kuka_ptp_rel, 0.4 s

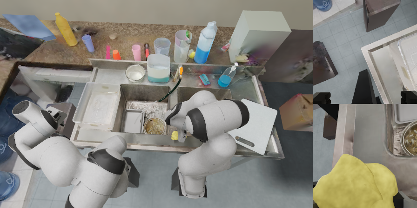R joints 12 2 6 -168 33 147 -59, 232 -153 69, -37 19 -91, 93 4 -37, 55. L joints 43 -44 24 -159 18 116 30, 118 547 313, 0 0 -100, 93 -37 0, 78. Camera -178 -27 1195, 50 3 -87, 6 -100 0

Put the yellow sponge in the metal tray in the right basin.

R: PTP_REL {A1 0.23, A2 -0.14, A3 -0.26, A4 -0.04, A5 -0.04, A6 -0.08, A7 0.03}
R: GRIP(52.8)
